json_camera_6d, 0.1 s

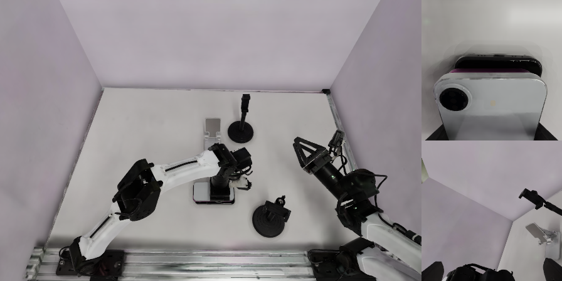R 257 11 727, -61 -73 31, 28 17 95, 94. L 29 184 902, -2 55 84, 1 84 -55, 71. Camera 888, 1 -55 -84
{"right": {"position": [0.257, 0.011, 0.727], "rotation": [0.745, -0.659, -0.098, 0.277, 0.173, 0.945], "gripper": 0.094}, "left": {"position": [0.029, 0.184, 0.902], "rotation": [1.000, 0.001, 0.022, 0.011, 0.838, -0.545], "gripper": 0.071}}

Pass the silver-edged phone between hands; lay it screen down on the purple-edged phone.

{"right": {"position": [0.257, 0.011, 0.727], "rotation": [0.746, -0.659, -0.099, 0.276, 0.170, 0.946], "gripper": 0.094}, "left": {"position": [0.027, 0.195, 0.911], "rotation": [0.999, 0.007, 0.034, 0.013, 0.830, -0.558], "gripper": 0.029}}
